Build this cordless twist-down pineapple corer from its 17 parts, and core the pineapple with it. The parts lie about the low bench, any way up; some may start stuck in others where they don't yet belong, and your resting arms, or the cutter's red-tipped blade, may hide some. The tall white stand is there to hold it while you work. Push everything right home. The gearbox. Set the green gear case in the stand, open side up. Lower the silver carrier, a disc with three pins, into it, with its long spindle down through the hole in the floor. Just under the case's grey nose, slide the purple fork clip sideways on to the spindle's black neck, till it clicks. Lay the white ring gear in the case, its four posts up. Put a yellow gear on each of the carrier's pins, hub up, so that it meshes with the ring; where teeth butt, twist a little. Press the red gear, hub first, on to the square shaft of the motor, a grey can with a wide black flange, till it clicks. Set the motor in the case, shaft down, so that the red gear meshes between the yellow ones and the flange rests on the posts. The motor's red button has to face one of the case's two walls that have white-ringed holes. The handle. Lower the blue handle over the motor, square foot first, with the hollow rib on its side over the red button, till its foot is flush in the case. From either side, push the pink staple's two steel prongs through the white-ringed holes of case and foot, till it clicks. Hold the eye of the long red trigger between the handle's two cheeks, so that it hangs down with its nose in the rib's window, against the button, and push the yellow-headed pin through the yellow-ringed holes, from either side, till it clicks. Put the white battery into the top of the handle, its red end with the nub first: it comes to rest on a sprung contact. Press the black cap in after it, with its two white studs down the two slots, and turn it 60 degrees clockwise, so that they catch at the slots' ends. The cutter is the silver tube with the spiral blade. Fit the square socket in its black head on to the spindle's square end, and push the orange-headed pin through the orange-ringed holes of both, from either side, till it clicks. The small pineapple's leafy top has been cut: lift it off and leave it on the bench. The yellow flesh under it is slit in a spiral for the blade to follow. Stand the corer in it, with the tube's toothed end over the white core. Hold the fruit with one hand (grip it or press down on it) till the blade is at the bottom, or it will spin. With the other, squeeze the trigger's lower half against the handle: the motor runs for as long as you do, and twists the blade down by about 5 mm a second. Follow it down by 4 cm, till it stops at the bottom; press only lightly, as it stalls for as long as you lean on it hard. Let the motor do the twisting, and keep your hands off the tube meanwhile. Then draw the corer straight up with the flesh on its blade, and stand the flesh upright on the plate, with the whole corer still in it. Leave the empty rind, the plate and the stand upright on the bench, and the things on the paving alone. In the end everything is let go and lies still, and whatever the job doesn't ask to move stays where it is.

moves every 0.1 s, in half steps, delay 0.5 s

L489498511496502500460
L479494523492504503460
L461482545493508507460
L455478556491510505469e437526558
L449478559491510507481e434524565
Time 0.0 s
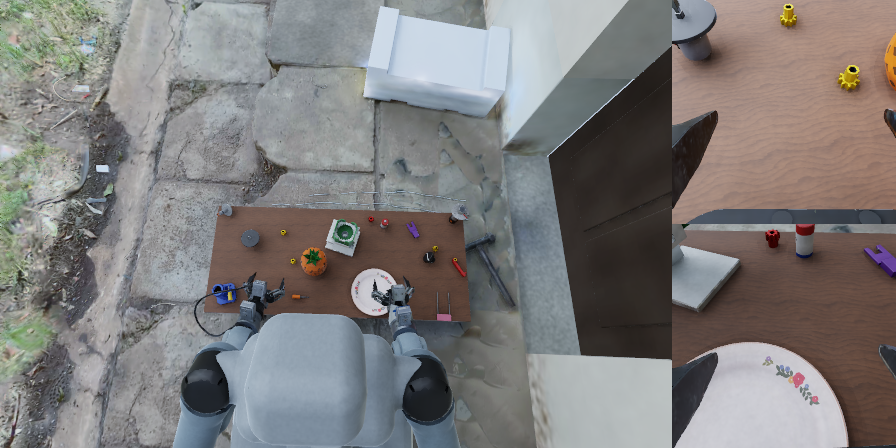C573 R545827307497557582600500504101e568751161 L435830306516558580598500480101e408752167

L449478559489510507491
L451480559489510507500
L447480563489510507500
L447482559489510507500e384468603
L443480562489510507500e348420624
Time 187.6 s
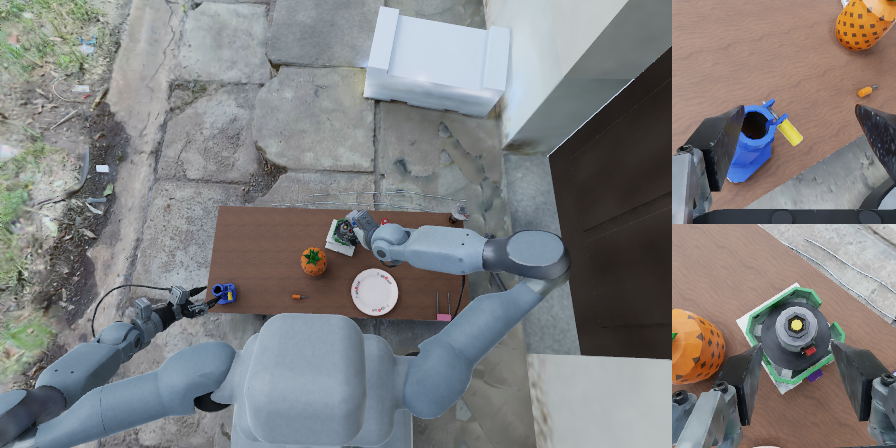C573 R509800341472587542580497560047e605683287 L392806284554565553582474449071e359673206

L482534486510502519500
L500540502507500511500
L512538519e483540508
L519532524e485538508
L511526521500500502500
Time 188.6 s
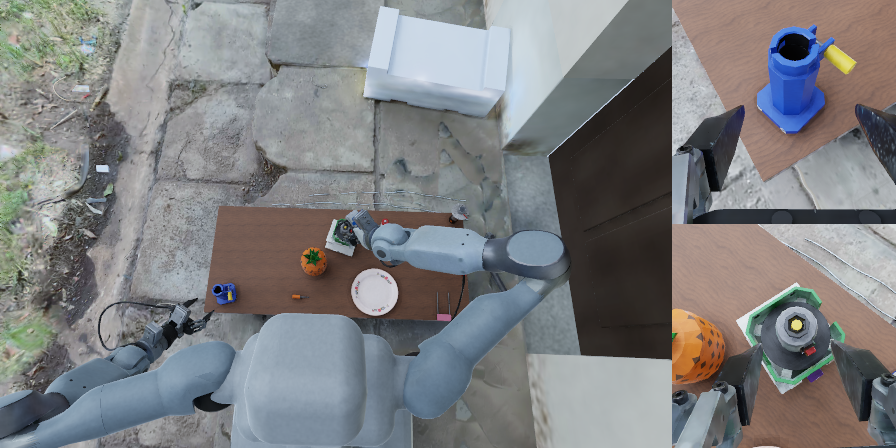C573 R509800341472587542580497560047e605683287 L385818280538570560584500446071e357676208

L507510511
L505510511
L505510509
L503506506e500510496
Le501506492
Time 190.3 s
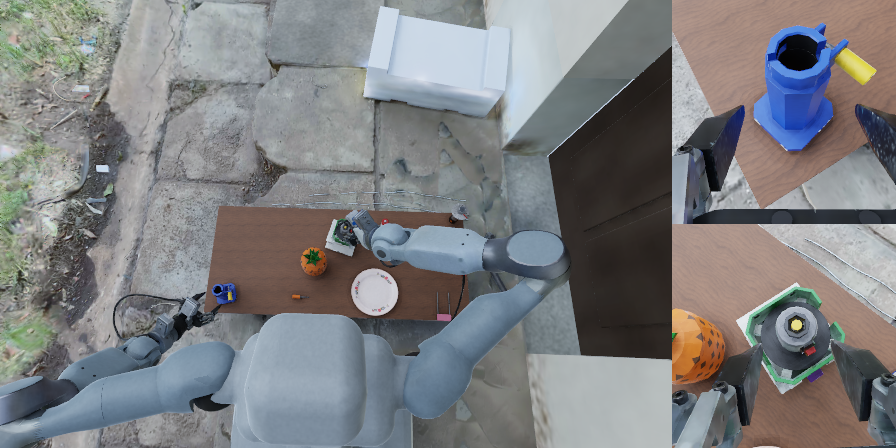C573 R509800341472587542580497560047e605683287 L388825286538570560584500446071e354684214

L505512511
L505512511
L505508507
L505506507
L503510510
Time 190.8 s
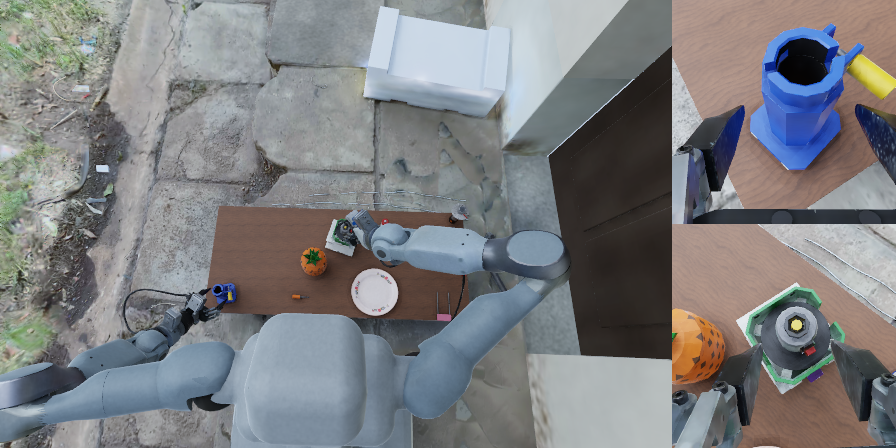C573 R509800341472587542580497560047e605683287 L391829290539570560584500446071e352689219

L503506508
L500502504
hold
hold
L500500502502500500461
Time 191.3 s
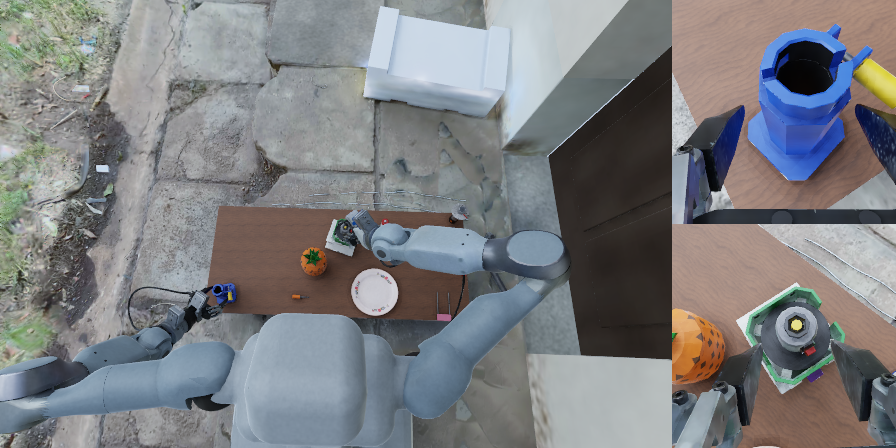C573 R509800341472587542580497560047e605683287 L392832292539570560584500446071e351691222

L500500502502500500461
L502500500500500500472
L502500500500500500490
L502500500500500500490
L502500500500500500490
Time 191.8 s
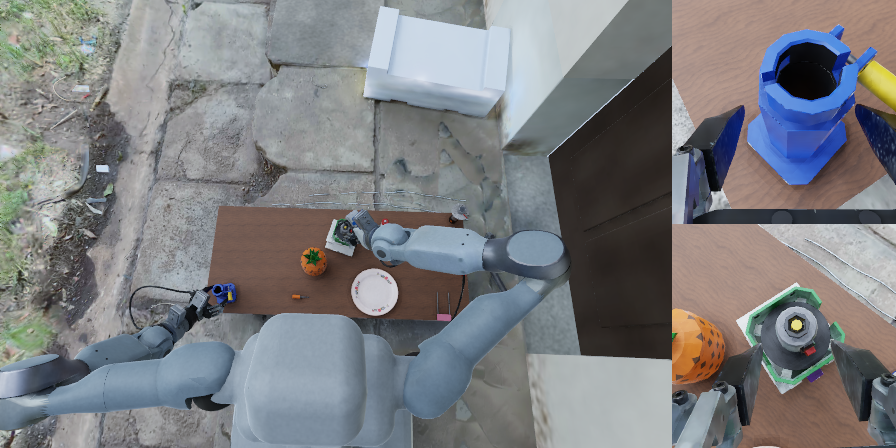C573 R509800341472587542580497560047e606684287 L392832292538570560584500446061e351692222

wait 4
R511494493509494511507 L500488500
R524488485519490522507 L500478500
R535492471517492526505 L505454505
R530494468517490526500 L511434511
R529494472517492524500 L531432524504504500490
R529498474515494522500 L548440532504508500490
R520500481510494517500 L548452530504508498490
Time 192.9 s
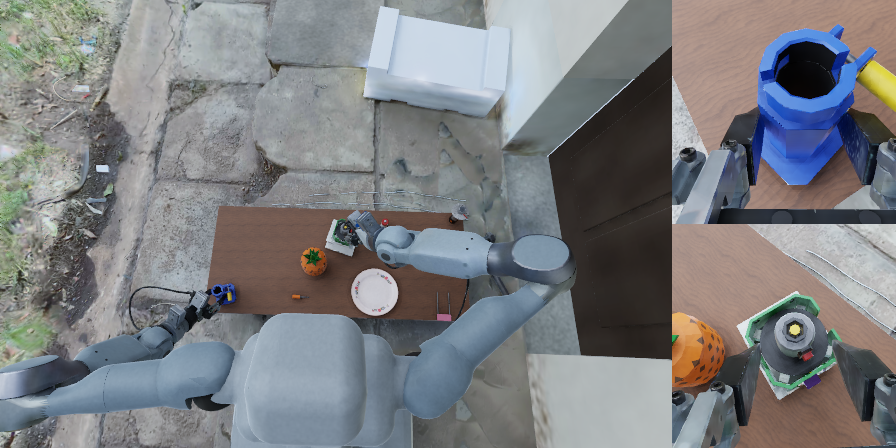C573 R511798341464581547578498563052e611686280 L392831291538571560584500446044e352690220

R522502485510496515500e523526445 L548458530504506498490
R521496487512494517500e521526443 L554460531502508500490
R524498485512494519500 L565456536502510498490e499496508
R517500494507498509500 L542468527504506498490e499496510
R519504492507498509500 L541472521502506500490
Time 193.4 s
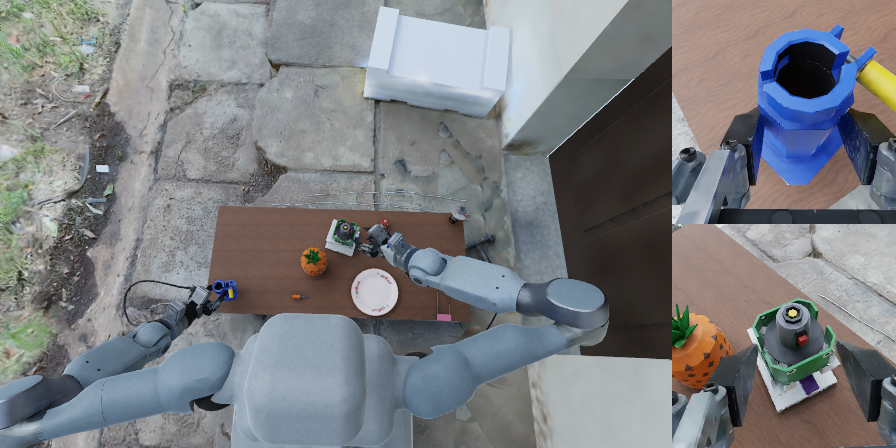C573 R517795335445563554572503569053e624693259 L398818295540571558582500443044e354684212

R517494488512494515500 L549470522500506500490
R528502484512494517500 L567456534504510498490
R519504492507498509500 L544470527504506498490
R519506492507498507500 L541470525504506498490
R519494488512494515500 L550466528502508500490
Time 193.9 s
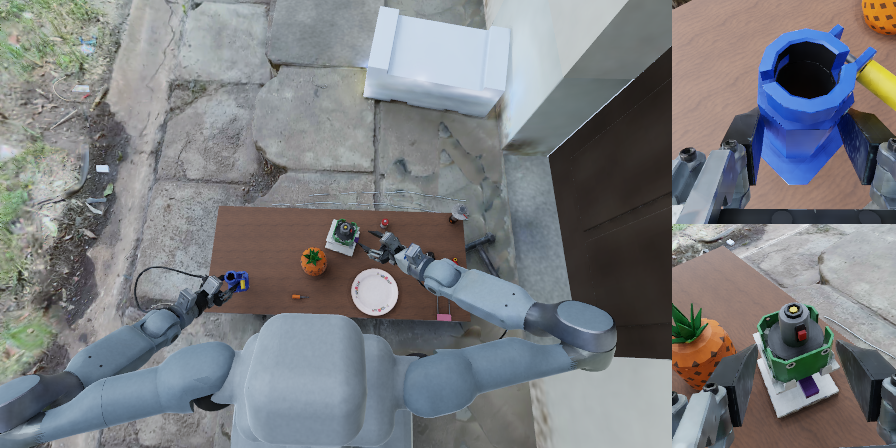C573 R520792333434549557567504574053e628697249 L409812300543571556579500439044e354684212

R526500485512494517500 L565454536504510500490
R521508491507496507500 L541468525504506500490
R517506490507496507500 L541468523502506498490
R517494488512494515500 L550466528500506498490
R522500483512492517500e499524504 L567454538504510498490e490520535
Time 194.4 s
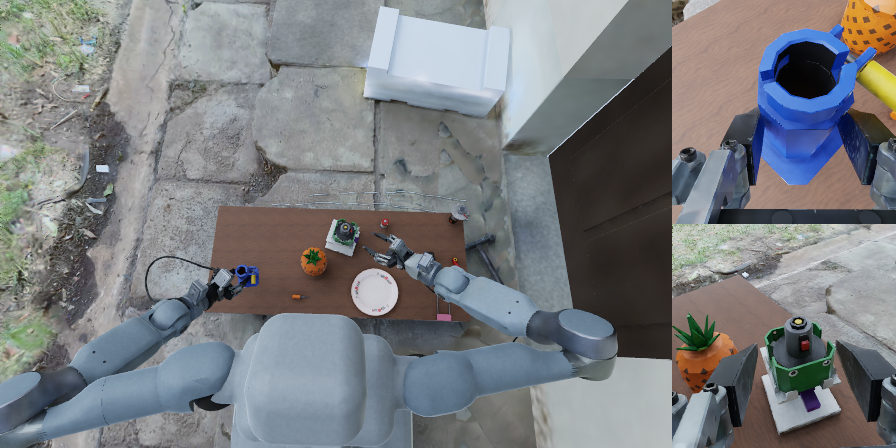C573 R524790330426534558563504577053e629699245 L421805306547571553575500434044e353686214

R517508490505496509500e501522496 L543468525504506500490e495510525
R510508501 L541472519504506500490
L549470522500508500490
L565456532502510498490
L542466527504506498490
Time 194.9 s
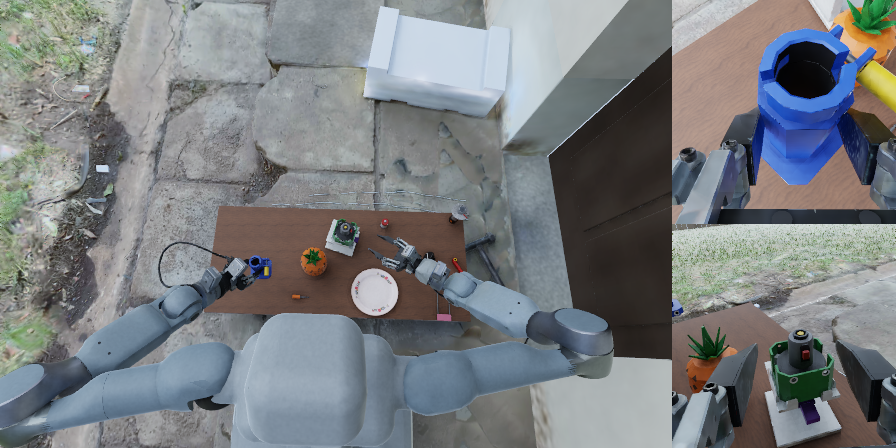C573 R528788327421520557559504581053e629701246 L432798311549571550572500430044e352690217

Re502510486 L539468523504506500490
Re504510481 L548466526502506500490
L567452534504510498490
L541468525504506500490
L539468525504506500490
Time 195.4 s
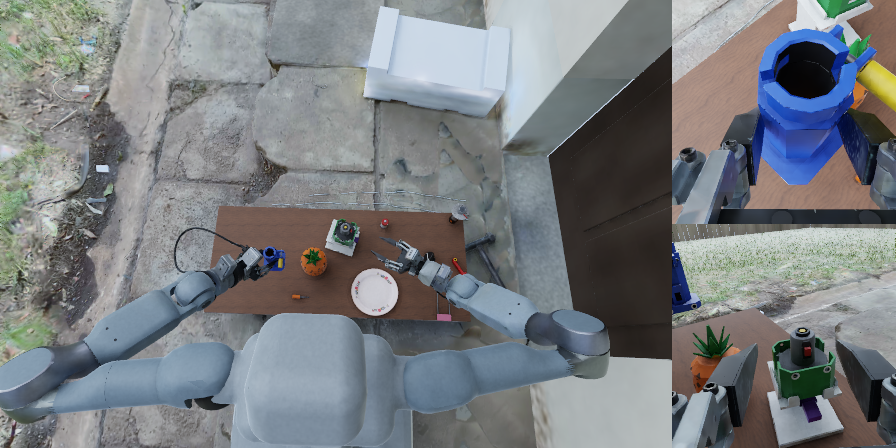C573 R529789326420518557559504581053e629704245 L445791317553570547567500426044e350696227

L548466526502508500490
L561454537504510498490
L534470528
Re502508488 L538472528504504500490
Re502508486 L550472530502506500490
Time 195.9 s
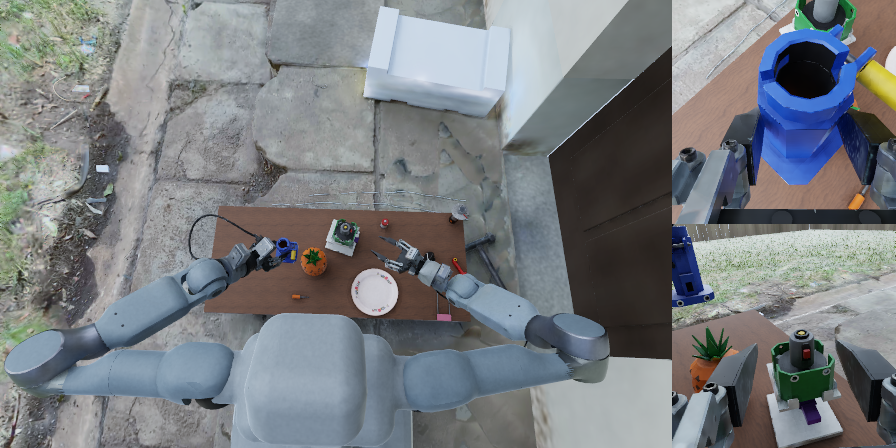C573 R529789326420517557559504581053e629705243 L455785322555571544563500422044e350702237

L563462534504510498490
L559476539502508500490
L564490540502508500490
L559496535502508498490
L553508536502506500490
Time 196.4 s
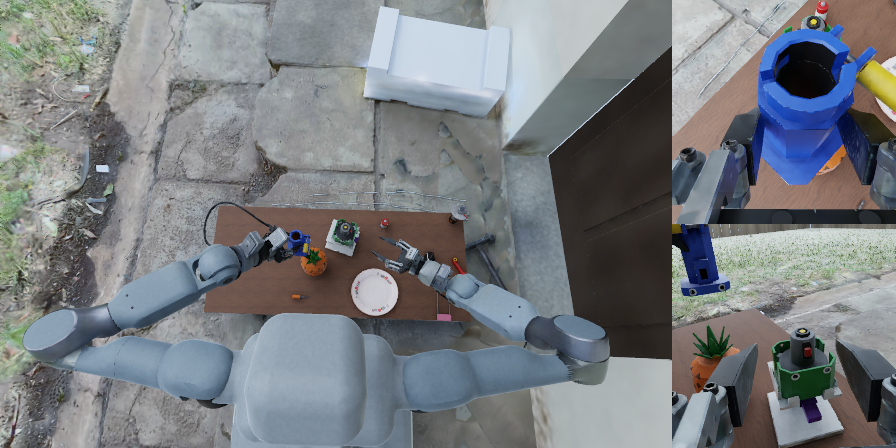C573 R529789326420517557559504581053e629706242 L468778328558571540557500418044e353709251

L555520535502506500490
L561526533500508500490e541502571
Re500506488 L554528529500508498490e540492565
Re500506488 L544522529502506500490
L533520524
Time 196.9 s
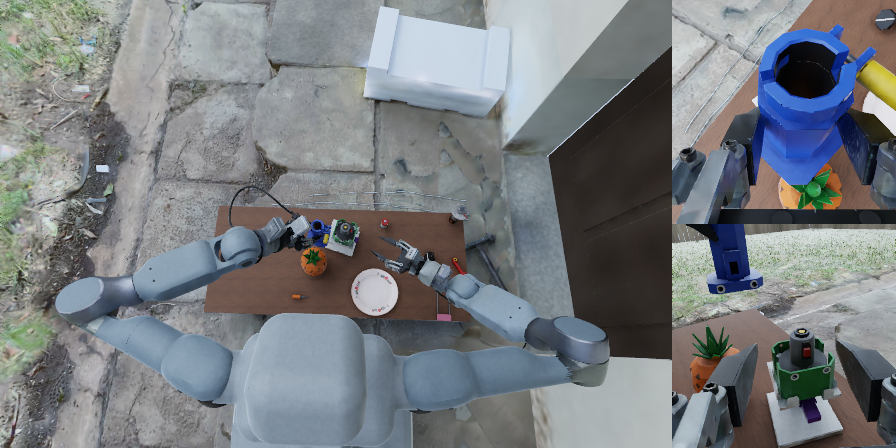C573 R529789326420517557559504581053e629706241 L483777336561570537551500414044e360715270

L529514521500504500490
L522512517e522472533
L516508512e518462528
L512504513
L511504511502502500490
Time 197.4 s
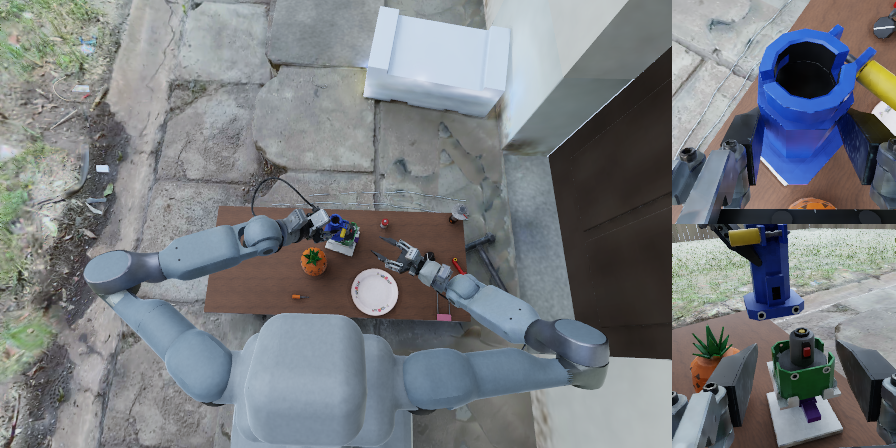C573 R529789326420517557559504581053e629707240 L496783342563570533546501411044e369716284

L513504510
L513504510e515470520
L513502508500502498490e517464522
Re501506490 L507502511
Re501506490 L503500510
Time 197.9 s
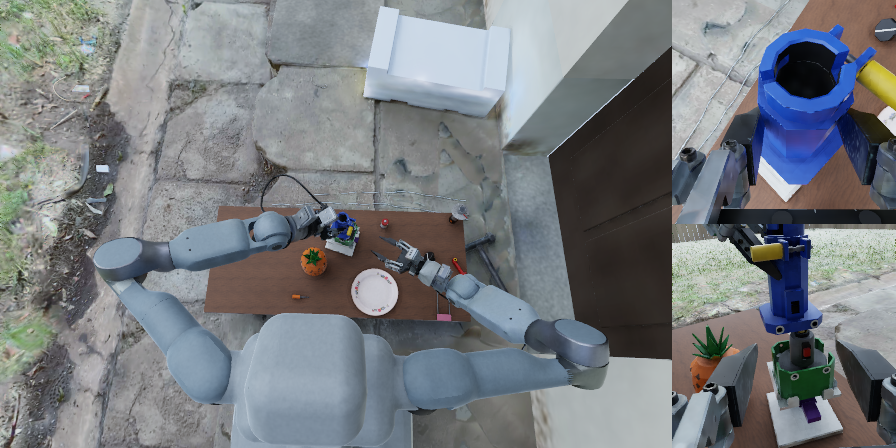C573 R529789326420517557559504581053e629707240 L501786345564570532544501410044e374712290

L502498504
L502496504
L502496504
L502494504
L502494504
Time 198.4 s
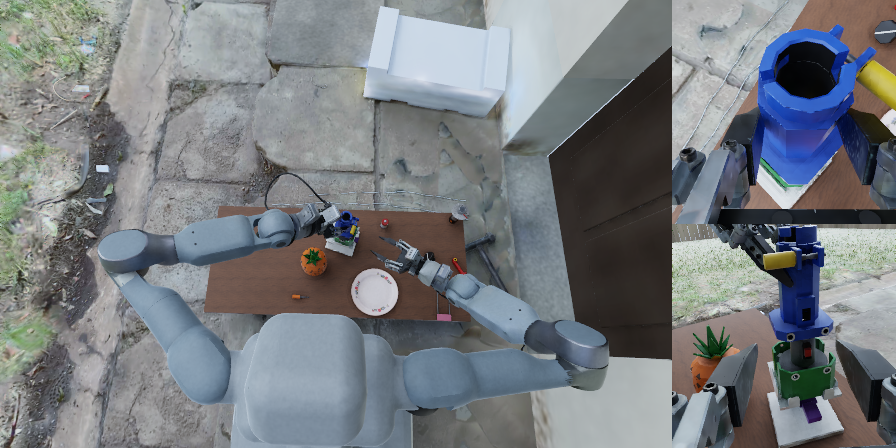C573 R529789326420517557559504581053e629708239 L503788346564570531543500410044e376709294

L502496504
L502496504
L500496504
L500496504
L502494504
L502494504
L500496504
L501500506
L501506508
L501510506498500500490
L502514502e509482511
L502514502e509480511
L499514504
L499514506
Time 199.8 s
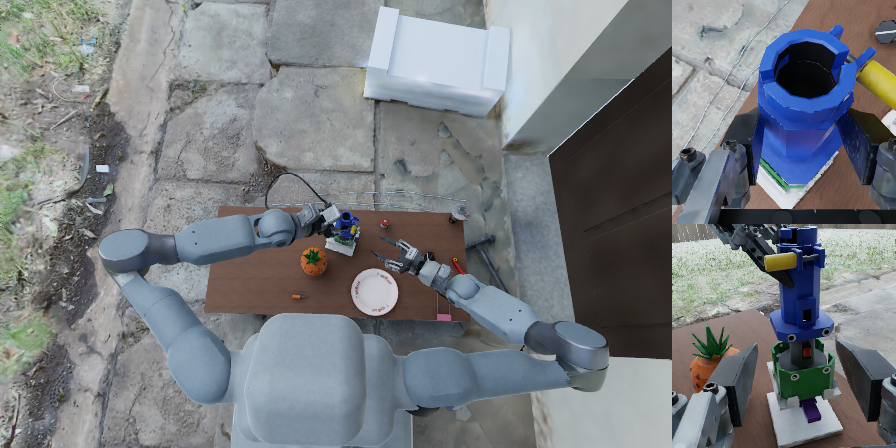C573 R529789326420517557559504581053e629708239 L503788347564570531543501410044e377709294

L500518504
L502522502
L502522502e507498507
L500520502e507494507
L498516502
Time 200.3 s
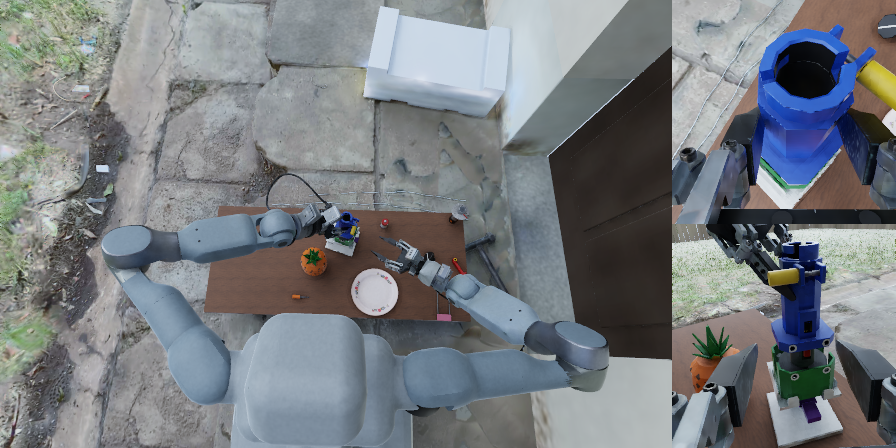C573 R529789326420517557559504581053e629708239 L503792347564571530543500410044e379707296

L500510502
L502508504
L502510502
L500512502
L500512504
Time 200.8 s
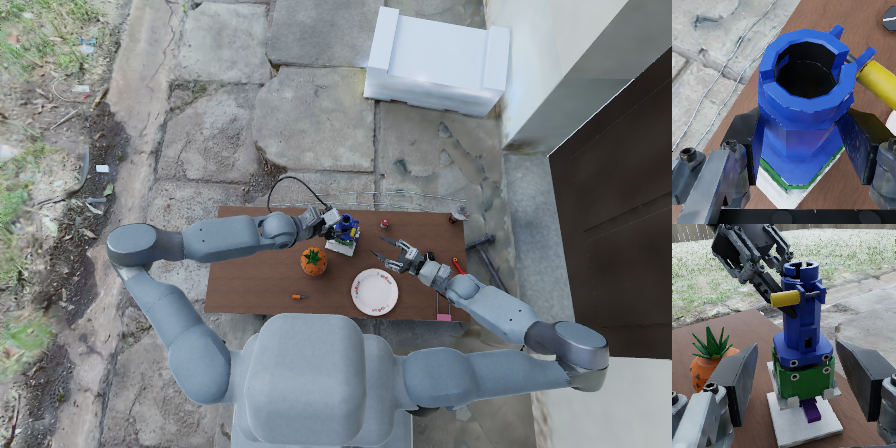C573 R529789326420517557559504581053e629708239 L503797347564571530543500410044e380708297

L500510504
L500506504
hold
hold
hold
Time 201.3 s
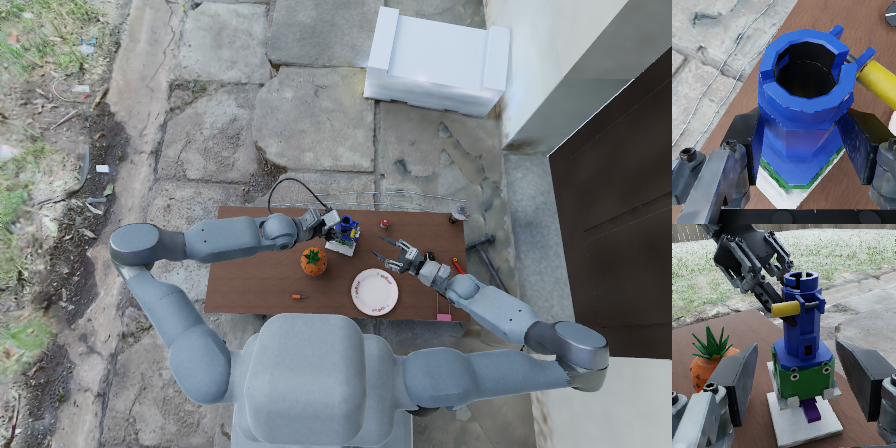C573 R529789326420517557559504581053e629708239 L503800347564571530543500410044e381709297

hold
L500498502500500498518
L500498502500500498518
L498500500500500500514
hold
hold
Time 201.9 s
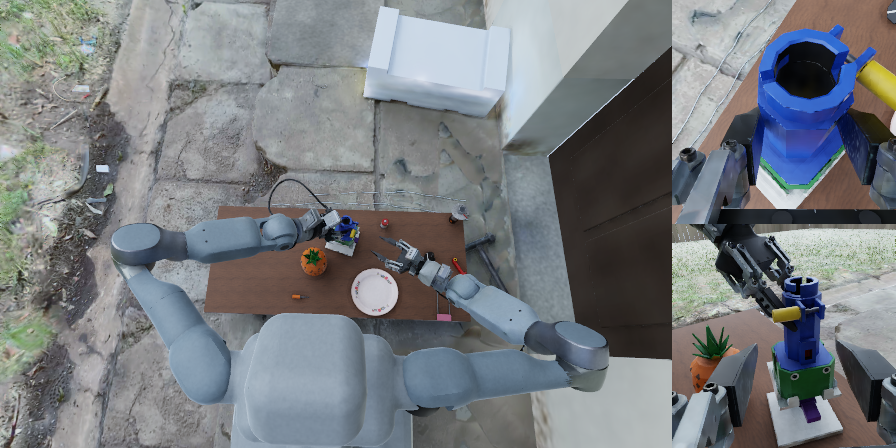C573 R529789326420517557559504581053e629708239 L503801347564571530543500410044e381710298

hold
hold
hold
hold
L480478488
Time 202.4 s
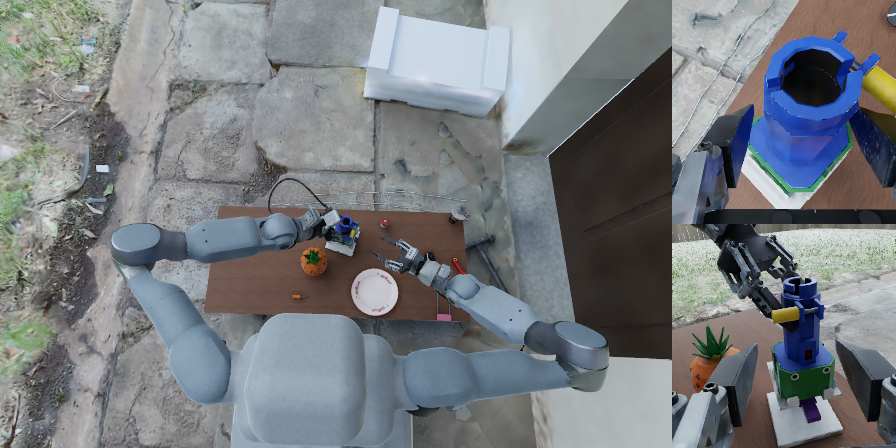C573 R529789326420517557559504581053e629708239 L503801347565570530543500410060e379709296

L461456479
L466454484
L480466486
L491482493
L498492498
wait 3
R511506489500504498522
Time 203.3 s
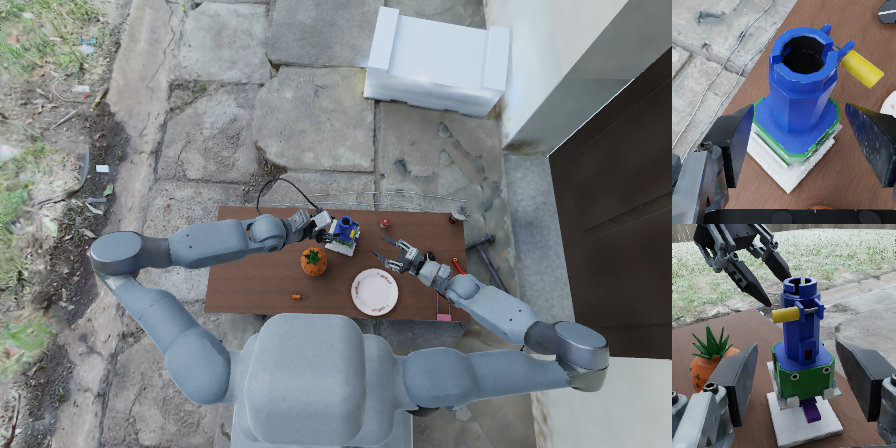C573 R529789326420517557559504581053e630708239 L496793344564570530543500410060e374705291

R522514479498508498522
R534526464494516499515
R539532455494520497500
R536532451494518499500
R536530453492518499500
R542534450492518497500
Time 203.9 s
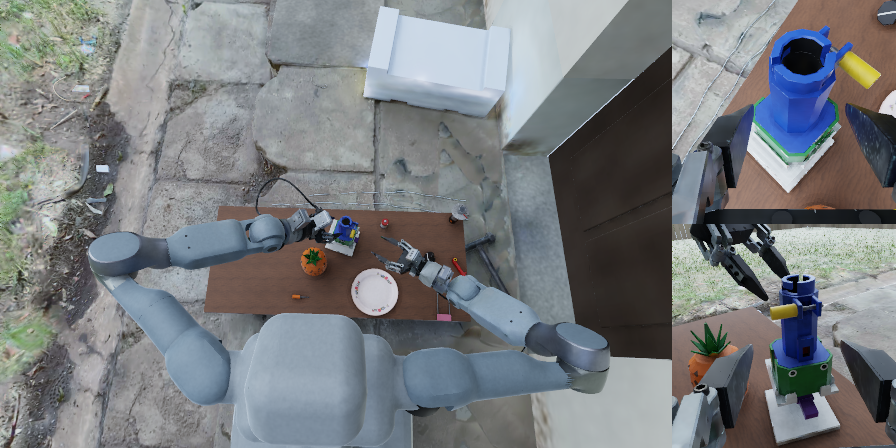C573 R531790325421518559560504580065e630707237 L496793344565570530543500410060e373705291

R542534450494518499500
R540534451492520499500
R540534451489520493500
R522520467494512497500
R504506487
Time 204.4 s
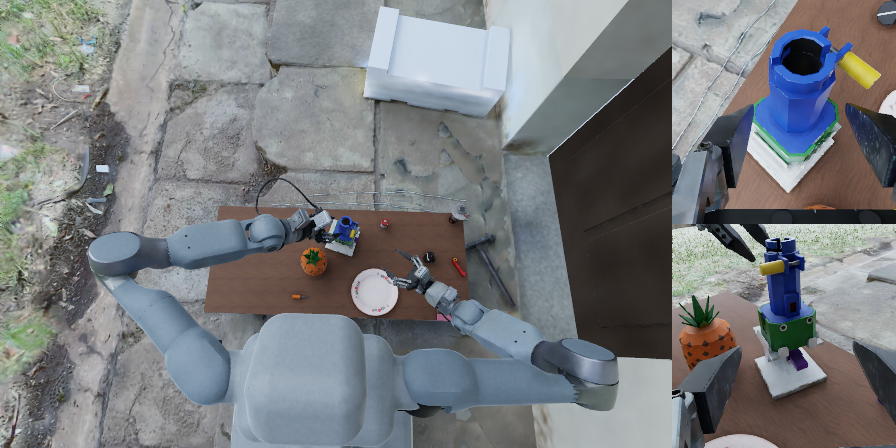C573 R543798314433524571574505568074e630704229 L496793344565570530543500410060e373705291

hold
hold
hold
hold
hold
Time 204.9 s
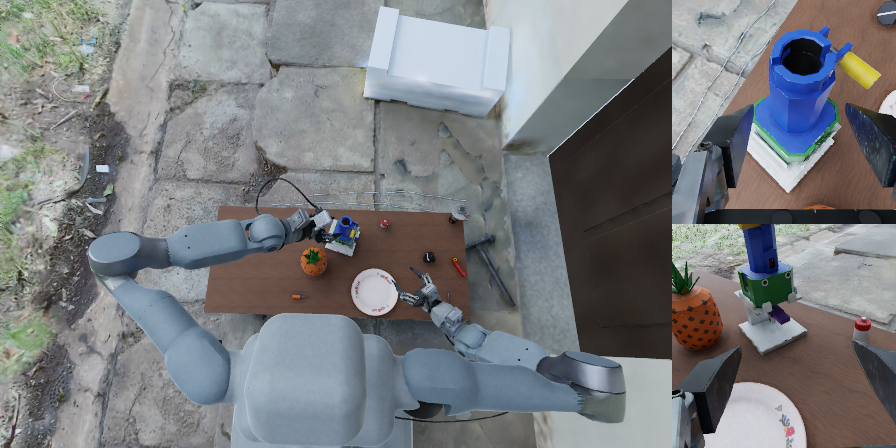C573 R551804306444531577581506558074e630701225 L496793344565570530543500410060e373705291

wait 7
R511508489498504500500
R520516479498510498500
R536524465491516493500
R523516473494510497500
R510510485502502502500
R521518475502508502500
R536526467500516502500e486534401
R547534456500520502500e478540372
R546542450498524500500e469546363
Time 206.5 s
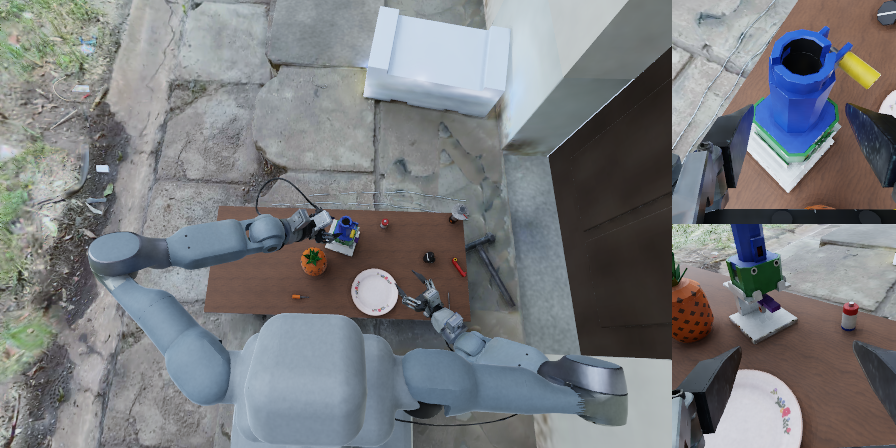C573 R555807302451535580586507551074e630700222 L496793344565570530543500410060e373705291

R542546448496526500500e464542377
R542540452494522499500
R549536456494520497500
R548536452494520497500e454518409
R546538448494520497500e445520396
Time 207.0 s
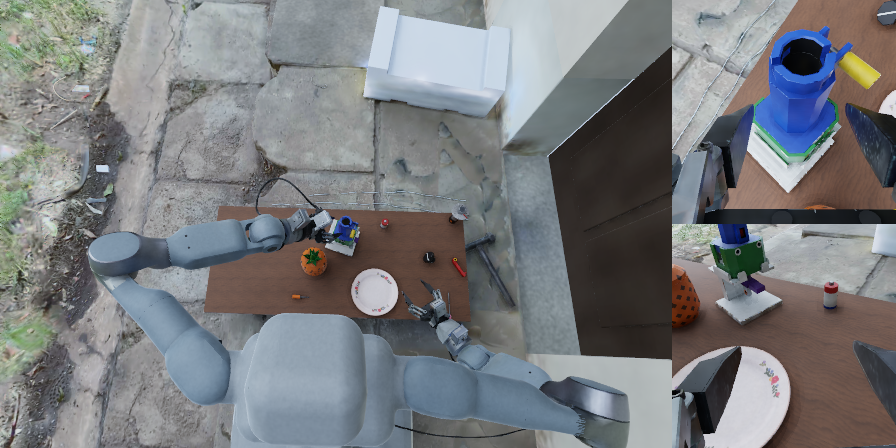C573 R562811295458536583590506543074e628702210 L496793344565570530543500410060e373705291

R553536453495522495500
R549534458495520495500
R548536452494520497500e445516430
R548536450494520497500e434520422
R553534453494522497500
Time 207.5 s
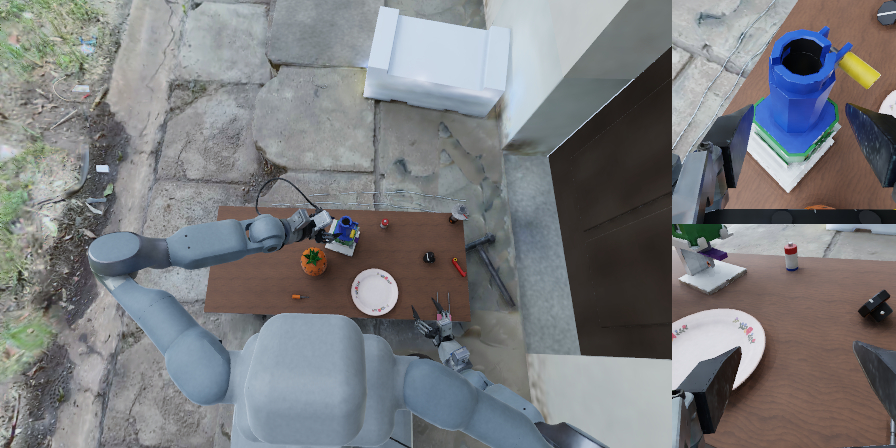C573 R574822282477541588597507522074e618709185 L496793344565570530543500410060e373705291

R545530460496518497500
R538528463496516497500e443518451
R530524468496514497500e435520446
R529518476498512496500
R524514483498508498500
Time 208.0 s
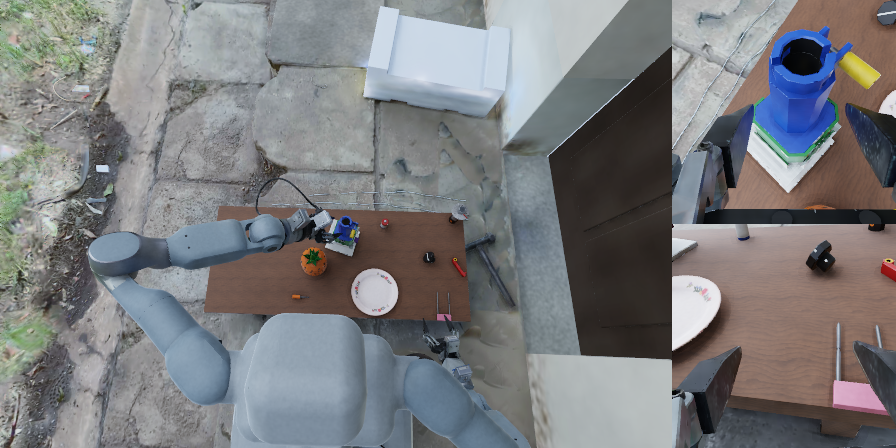C573 R586830271493546589600505505074e605713169 L496793344565570530543500410060e373705291

R516512484498506498500e458514471
R512510486e447516466
R517508488498506498500
R519508490498506498500
R512508486e463512480
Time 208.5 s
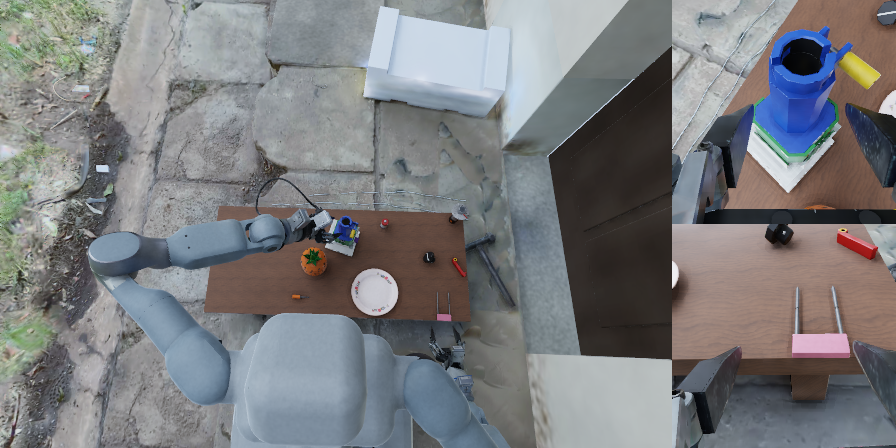C573 R593835264503548588600503494074e596716161 L496793344565570530543500410060e373705291

R512510486498506498500e455516477
R515506490498506498500
R508502497
R504502498e487504496
R501504496e487504496
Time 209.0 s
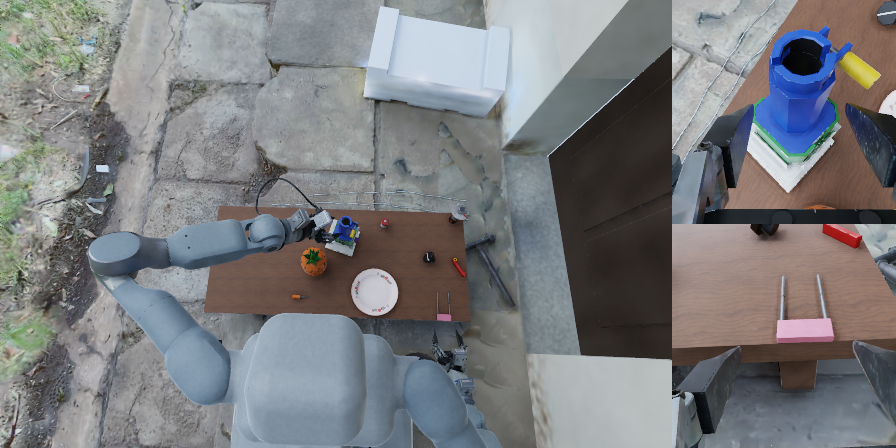C573 R595837261506549587600503491074e588718156 L496793344565570530543500410060e373705291

R504502498
R504502498
R501502496
R501502496
R501502496
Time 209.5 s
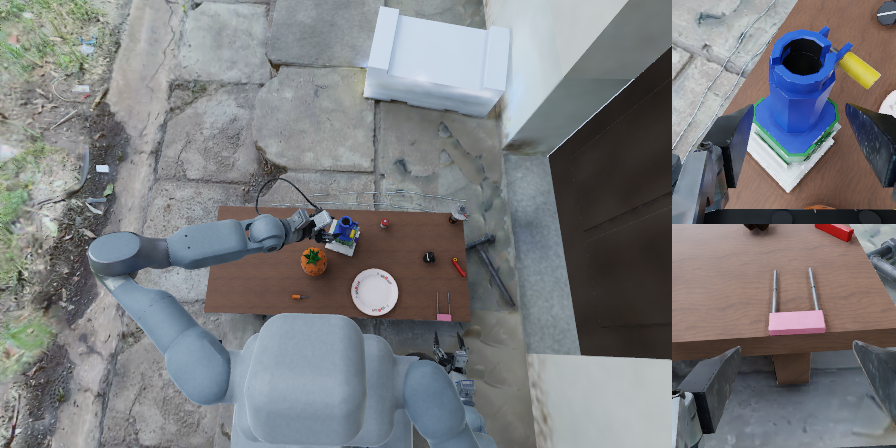C573 R597838261509549586599503488074e583720153 L496793344565570530543500410060e373705291

R501502496
R501504496
R500504496
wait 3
R501508508
R502512518
R502516530
R500518534e480540502
R500516532e476540501
R505508522502504500500
R506508517
R504510516
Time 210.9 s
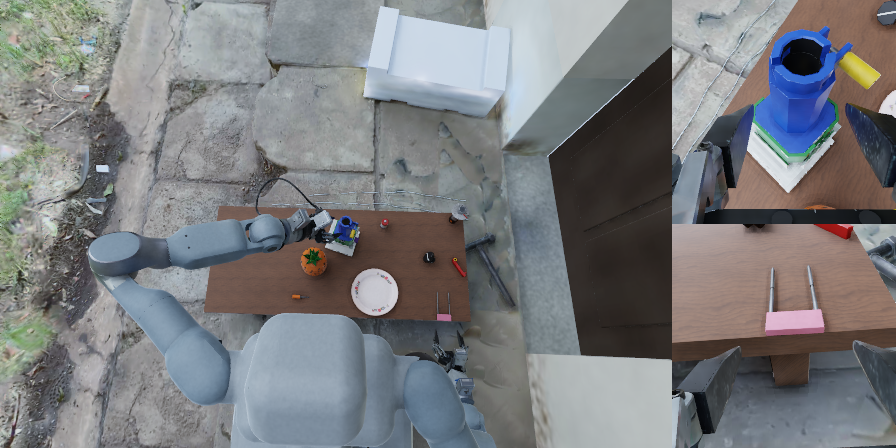C573 R597840263509550586599502488075e582723154 L496793344565570530543500410060e373705291

R502508516
R500508514
R499506510e490514501
R501506510e488514500
R503504512
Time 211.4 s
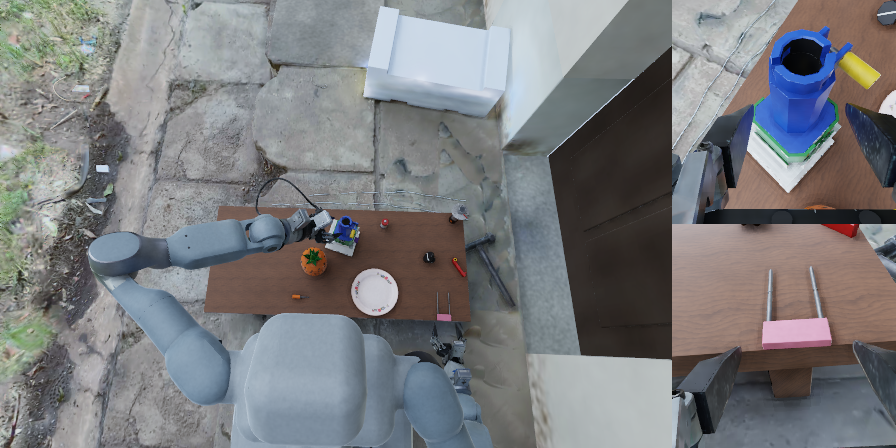C573 R597843269510550586599502487075e580729154 L496793344565570530543500410060e373705291

R503502510
R500500504
hold
hold
R502500500500500500463
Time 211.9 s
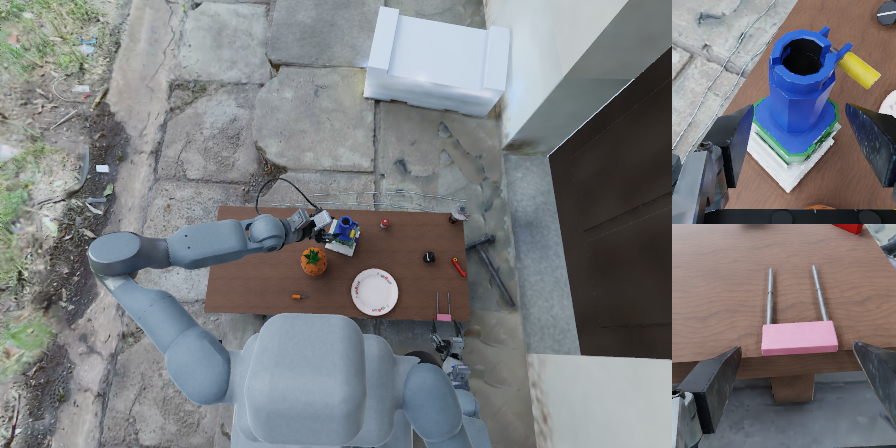C573 R597845271510550586599502487075e578732155 L496793344565570530543500410060e373705291

R502500500500500500463
R502500500500500500473
R500500500500500500489
R500500500500500500489
R500500500500500500489
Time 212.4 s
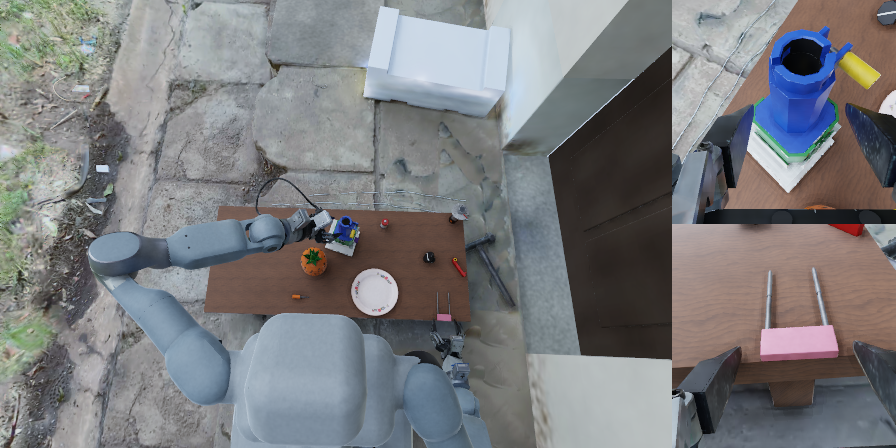C573 R597845272510550586599502487065e578733155 L496793344565570530543500410060e373705291

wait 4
R500488500 L495498491500492500470
R500478500 L492496483500486500470
R499454504 L485492460500478500479
R495440509500496500490 L479490448500470500494
R477442527502484500490 L484488436498466498500
R461452543502474500490 L488486435498466498500
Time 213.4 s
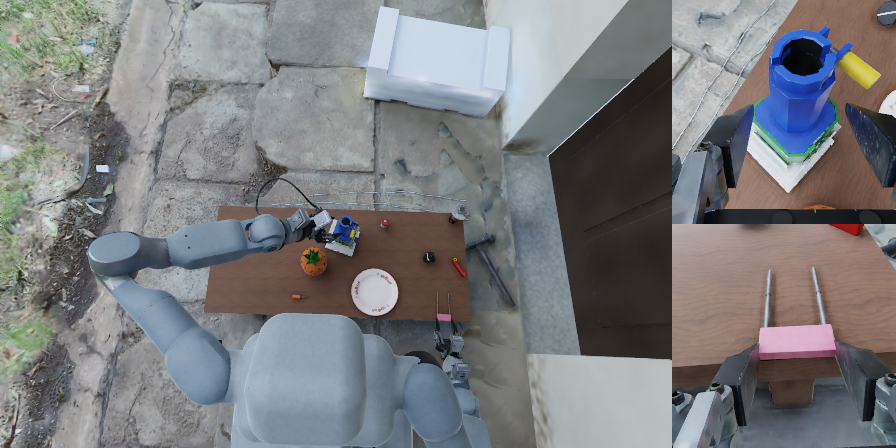C573 R597844272510550586599502487049e579732155 L496793344564570531544500410056e373705290

R454466554500470500490 L502486449500470498500
R451474557500468500490 L517488462500472498500
R459482545502474500490 L519492473500480498500
R460480547502474500490 L530492482500480498500
R454482552500470500490 L537492493500472500500
